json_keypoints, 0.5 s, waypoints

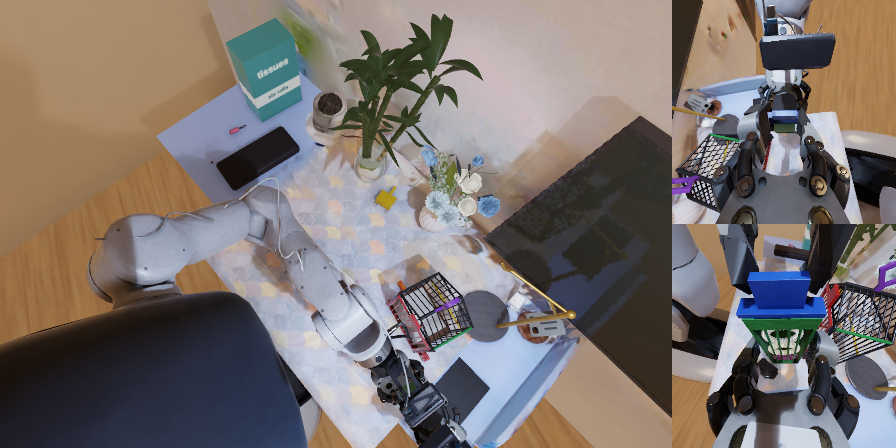R 353 -165 212, -17 94 -30, 96 23 16, 68. L 338 -160 292, 28 -81 -52, -96 -22 -17, 33. Camera 230 -11 1020, 15 33 -93, 91 -41 0
{"right": {"points": [373.8, -277.8, 247.4, 311.4, -174.9, 204.6, 395.5, -155.2, 218.9]}, "left": {"points": [304.0, -63.5, 354.8, 312.3, -166.2, 287.8, 363.2, -154.3, 297.0]}}

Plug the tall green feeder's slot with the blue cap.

{"right": {"points": [373.9, -277.6, 247.6, 319.0, -172.8, 206.3, 387.9, -156.6, 218.1]}, "left": {"points": [304.0, -63.5, 353.3, 303.3, -167.9, 284.0, 372.1, -152.0, 296.4]}}
